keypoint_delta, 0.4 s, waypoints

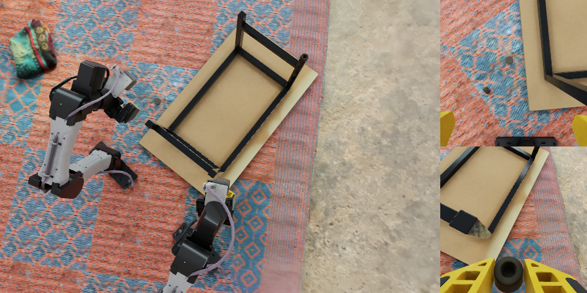R 12 1052 54, 29 69 66, 96 -19 -23, 23. L -294 1069 344, 33 89 32, 72 -2 -70, 94. Camera 1366, 0 98 18, 100 0 0

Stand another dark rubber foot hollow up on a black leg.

R477503497487468527464484533 L500500500500500500500500500
